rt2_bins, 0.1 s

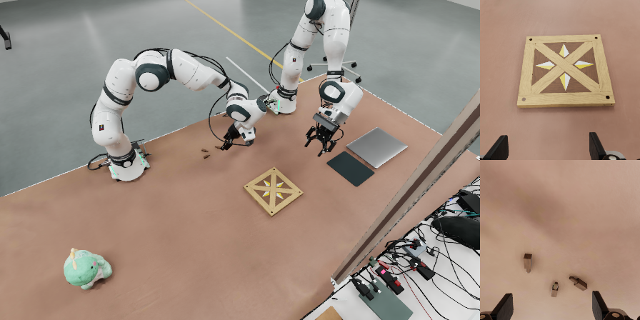R 147 -38 92, -40 -37 -83, 74 -67 -6, 80. L 499 266 176, 6 -63 -78, -99 -10 0, 80. Camera 1061 -512 1104, -56 36 -75, 53 85 1

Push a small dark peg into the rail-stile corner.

0 120 129 128 125 132 122 28 128 128 128 129 128 128 28
